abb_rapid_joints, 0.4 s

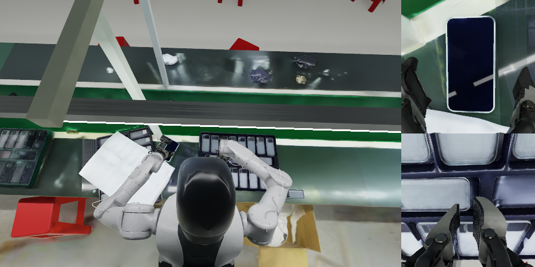R joints -31 -53 19 -95 -29 57 86, 378 -155 68, -1 0 -100, -3 -100 0, 14. L joints 79 -44 -60 -109 53 10 -44, 432 229 74, 61 -21 -76, -41 -91 -8, 100. Camera 54 9 1323, 37 0 -93, 3 -100 1
T_ROB_R: MoveAbsJ [-31.4,-52.7,19.5,-95.4,-29.1,56.8,85.7], vmax, fine, tool0;
T_ROB_R: g_MoveTo 14.3;
T_ROB_L: MoveAbsJ [78.8,-44.4,-59.5,-109.0,53.1,10.2,-44.4], vmax, fine, tool0;
T_ROB_L: g_MoveTo 100.1;

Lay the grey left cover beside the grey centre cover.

T_ROB_R: MoveAbsJ [-31.3,-52.9,18.0,-94.1,-26.1,56.5,82.0], vmax, fine, tool0;
T_ROB_R: g_MoveTo 14.0;
T_ROB_L: g_MoveTo 99.9;
